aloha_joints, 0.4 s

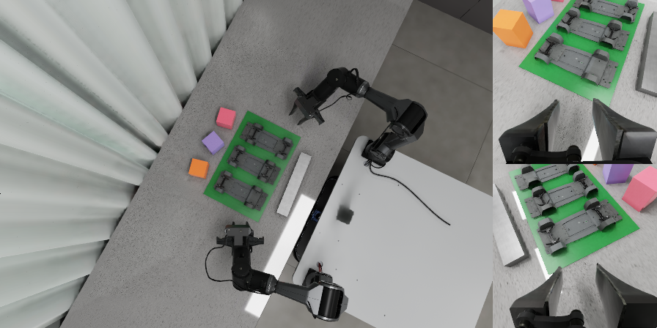R joints -11 91 -69 45 68 -92, 352 -220 86, 31 60 -74, 89 -46 0, 40. L joints 12 91 -70 -44 68 89, 360 223 93, 31 -59 -75, -90 -43 -4, 40. Camera 364 188 1327, 6 -14 -99, -89 -45 1
[0.215, 1.595, -1.228, -0.775, 1.192, 1.552, 0.40, -0.192, 1.591, -1.199, 0.785, 1.186, -1.607, 0.40]

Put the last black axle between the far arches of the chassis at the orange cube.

[0.218, 1.611, -1.222, -0.787, 1.192, 1.551, 0.40, -0.192, 1.591, -1.199, 0.785, 1.186, -1.607, 0.41]
